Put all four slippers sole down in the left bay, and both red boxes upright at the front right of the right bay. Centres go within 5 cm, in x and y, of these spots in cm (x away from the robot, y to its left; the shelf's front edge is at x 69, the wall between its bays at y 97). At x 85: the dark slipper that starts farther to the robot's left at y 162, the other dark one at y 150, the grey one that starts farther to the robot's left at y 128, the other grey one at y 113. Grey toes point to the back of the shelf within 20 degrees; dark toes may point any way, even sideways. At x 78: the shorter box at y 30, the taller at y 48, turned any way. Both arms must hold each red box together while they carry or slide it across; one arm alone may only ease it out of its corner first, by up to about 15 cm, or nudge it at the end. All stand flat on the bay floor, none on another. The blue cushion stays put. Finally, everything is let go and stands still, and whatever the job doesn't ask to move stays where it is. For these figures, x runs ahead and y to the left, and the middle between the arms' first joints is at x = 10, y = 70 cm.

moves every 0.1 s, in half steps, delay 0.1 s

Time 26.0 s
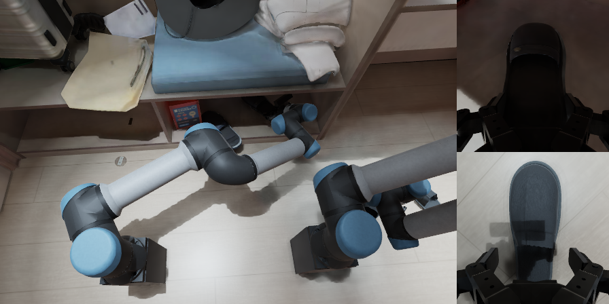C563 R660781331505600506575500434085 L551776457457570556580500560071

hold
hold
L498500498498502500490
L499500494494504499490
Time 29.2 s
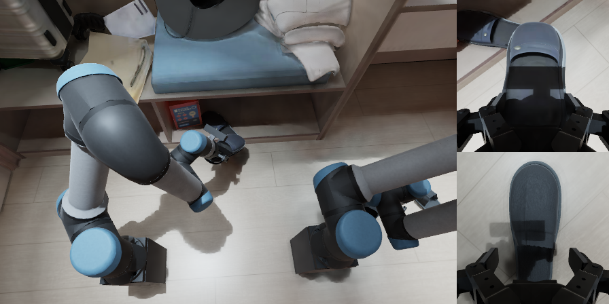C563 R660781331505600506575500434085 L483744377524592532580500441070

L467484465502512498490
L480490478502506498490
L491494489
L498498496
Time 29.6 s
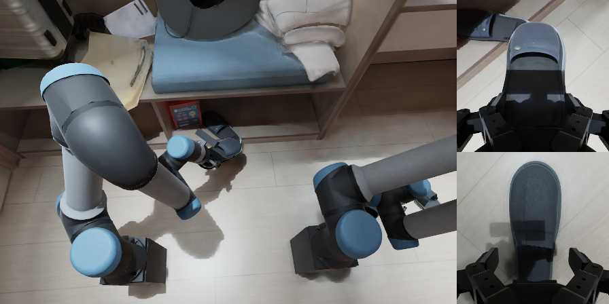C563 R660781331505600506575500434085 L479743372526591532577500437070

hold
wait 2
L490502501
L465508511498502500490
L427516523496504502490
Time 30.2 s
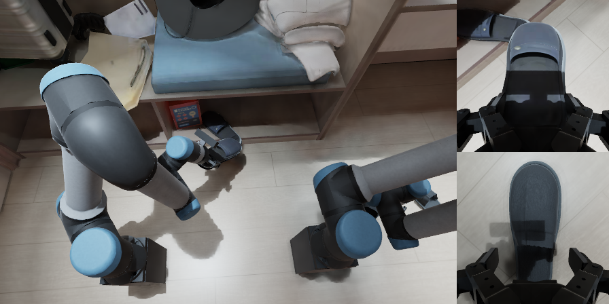C563 R660781331505600506575500434085 L477743373526591532577500436070

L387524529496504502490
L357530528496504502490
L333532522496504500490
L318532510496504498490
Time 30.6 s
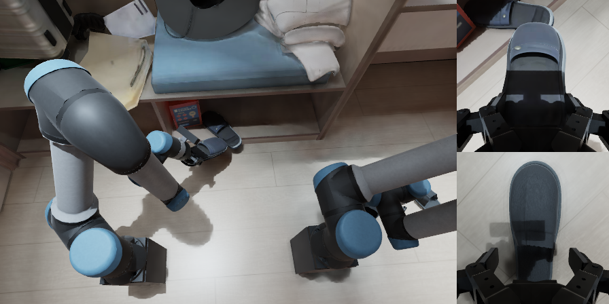C563 R660781331505600506575500434085 L453747378527592529575499434070

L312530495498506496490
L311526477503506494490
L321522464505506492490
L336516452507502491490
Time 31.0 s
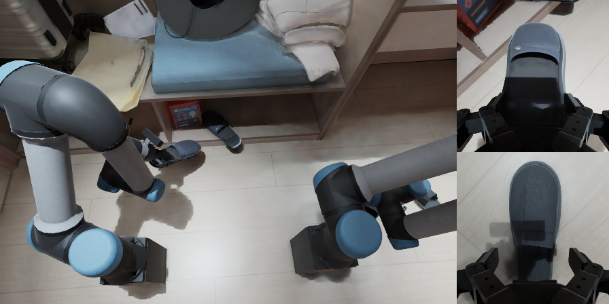C563 R660781331505600506575500434085 L419751376531590530573497432070

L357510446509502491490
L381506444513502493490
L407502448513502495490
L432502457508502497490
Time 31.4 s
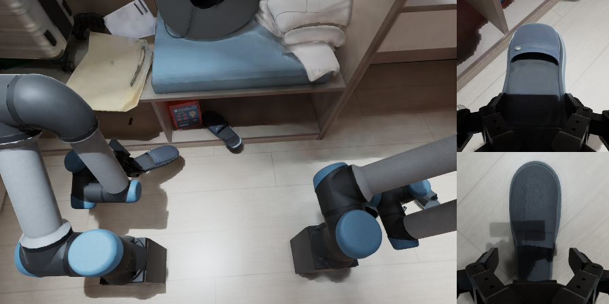C563 R660781331505600506575500434085 L396752367535586536572499431070

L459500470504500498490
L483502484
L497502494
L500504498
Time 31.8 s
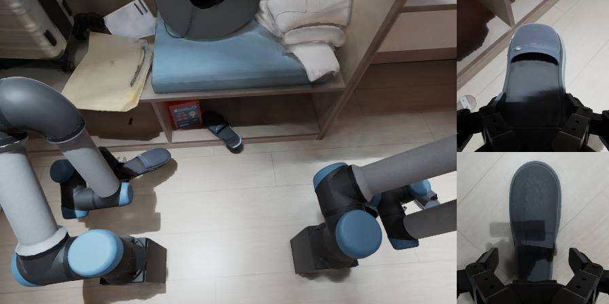C563 R660781331505600506575500434085 L390752363536585538572500431070

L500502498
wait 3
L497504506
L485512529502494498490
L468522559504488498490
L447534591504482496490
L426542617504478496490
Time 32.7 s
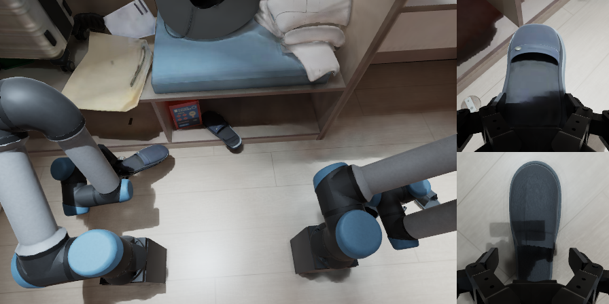C563 R660781331505600506575500434085 L386756372534584541576501435070

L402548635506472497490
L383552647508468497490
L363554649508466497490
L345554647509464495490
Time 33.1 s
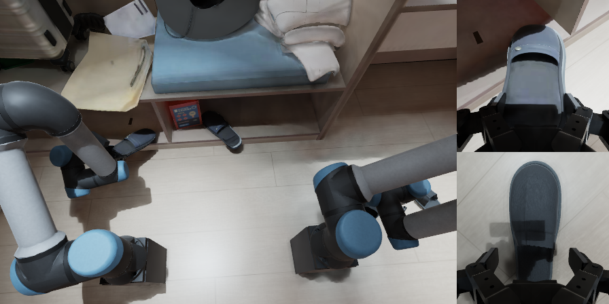C563 R660781331505600506575500434085 L365765398527581551587502451070

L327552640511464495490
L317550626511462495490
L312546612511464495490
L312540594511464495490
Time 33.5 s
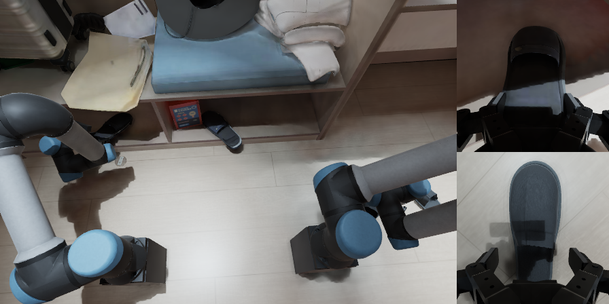C563 R660781331505600506575500434085 L333774422517577562596502472070

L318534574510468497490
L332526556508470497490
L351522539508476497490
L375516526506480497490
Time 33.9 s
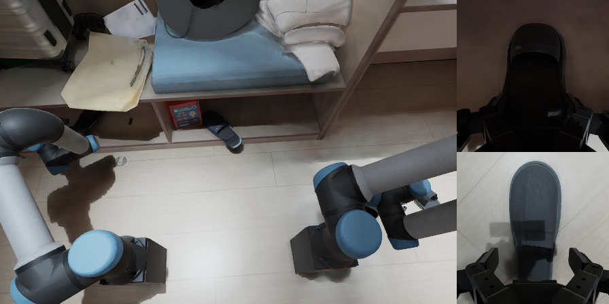C563 R660781331505600506575500434085 L301778434506573569600501491070

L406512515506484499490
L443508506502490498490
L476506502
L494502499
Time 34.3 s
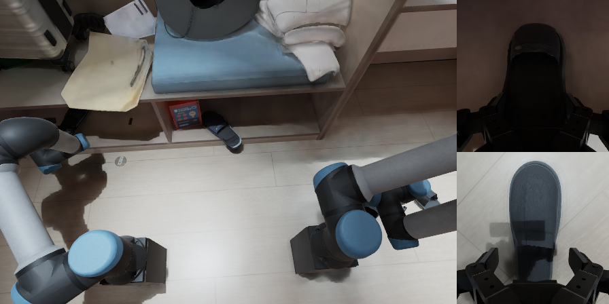C563 R660781331505600506575500434085 L289780436502571571600500498070

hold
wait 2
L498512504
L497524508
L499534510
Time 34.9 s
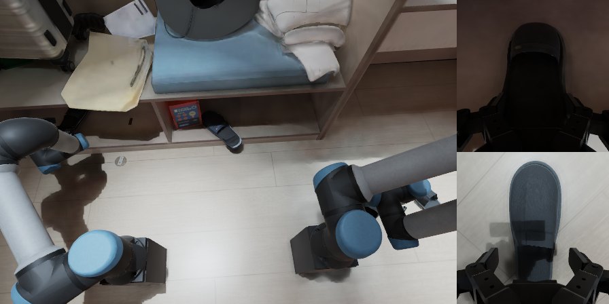C563 R660781331505600506575500434085 L288782437502571571600500498070

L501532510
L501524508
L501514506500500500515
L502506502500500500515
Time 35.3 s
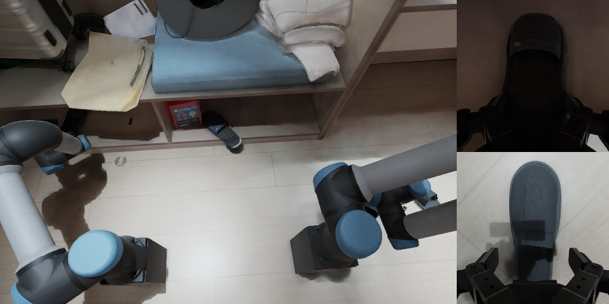C563 R660781331505600506575500434085 L288786438502571571600500498070

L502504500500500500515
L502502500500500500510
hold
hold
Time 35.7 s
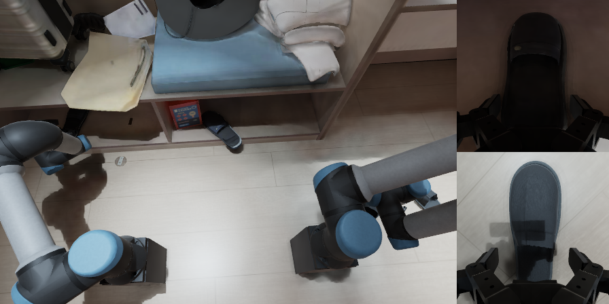C563 R660781331505600506575500434085 L288786438501571571600500498085

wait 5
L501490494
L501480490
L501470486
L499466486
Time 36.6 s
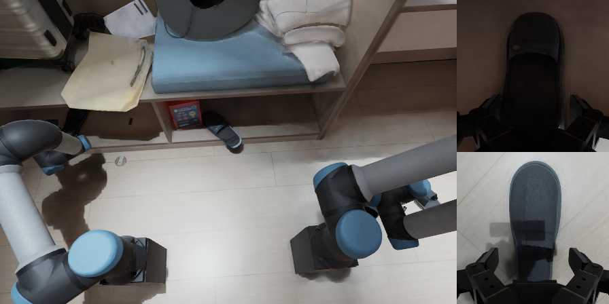C563 R660781331505600506575500434085 L289784437502571570600499498085

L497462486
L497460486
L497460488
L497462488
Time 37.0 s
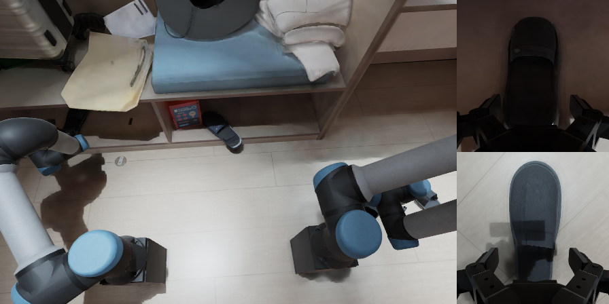C563 R660781331505600506575500434085 L289779434502571570600499498085

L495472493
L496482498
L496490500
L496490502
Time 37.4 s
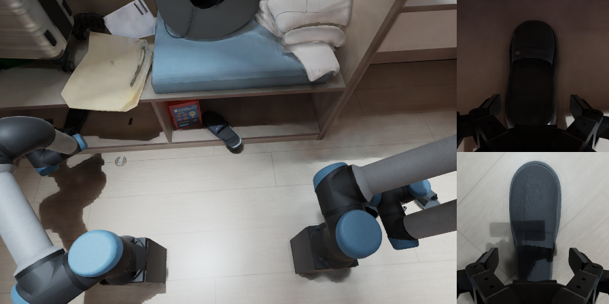C563 R660781331505600506575500434085 L289777433502571570600499498085

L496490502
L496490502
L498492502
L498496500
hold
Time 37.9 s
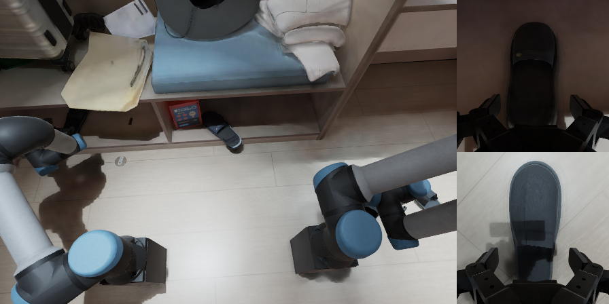C563 R660781331505600506575500434085 L289776433502571571600500498085

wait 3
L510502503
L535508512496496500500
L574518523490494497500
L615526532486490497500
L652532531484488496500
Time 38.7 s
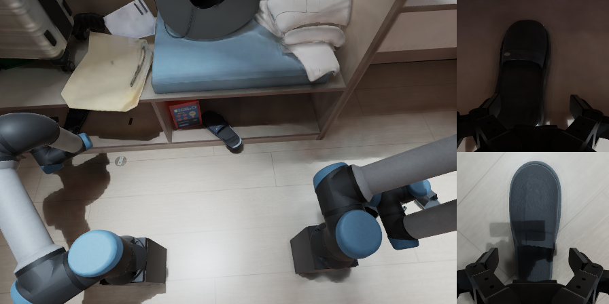C563 R660781331505600506575500434085 L300779436500574567600498501085

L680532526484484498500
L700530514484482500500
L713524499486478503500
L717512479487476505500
